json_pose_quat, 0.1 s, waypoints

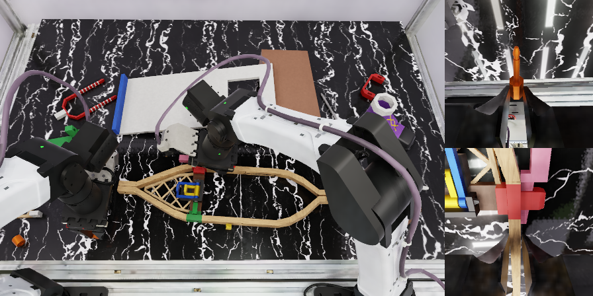R 292 -18 19, 1 26 -97, 100 -6 0, 13. L 137 232 56, -2 2 -100, -7 -100 -1, 15. Camera -10 -11 724, 45 -1 -89, 0 -100 1
{"right": {"position": [0.292, -0.018, 0.019], "rotation": [0.090, -0.721, -0.681, -0.092], "gripper": 0.013}, "left": {"position": [0.137, 0.232, 0.056], "rotation": [0.007, -0.999, 0.036, 0.011], "gripper": 0.015}}

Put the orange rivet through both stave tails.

{"right": {"rotation": [0.089, -0.723, -0.679, -0.091], "gripper": 0.000}, "left": {"position": [0.152, 0.214, 0.037], "rotation": [0.003, -1.000, 0.017, 0.002], "gripper": 0.000}}
